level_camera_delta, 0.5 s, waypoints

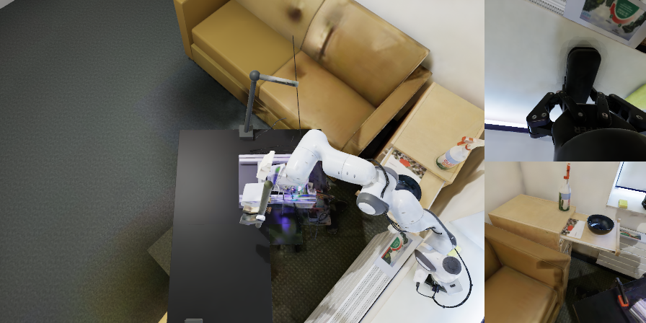R 933 1690 47, 29 95 -14, 45 -1 89, 59. Camera 1757, 0 93 37, 100 0 0

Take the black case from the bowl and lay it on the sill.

R499498501499500500519
